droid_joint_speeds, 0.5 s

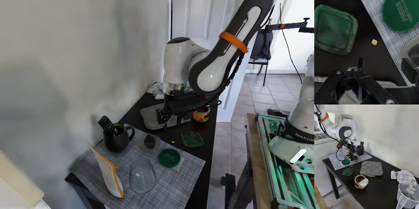R joints -1 6 12 -146 -4 155 56, 457 94 97, 3 1 -100, 67 74 3, 59. Camera 309 569 530, 34 -76 -55, -92 -39 -3

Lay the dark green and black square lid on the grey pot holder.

[-0.23, -0.10, 0.12, -0.30, 0.04, 0.12, 0.81, 0.28]
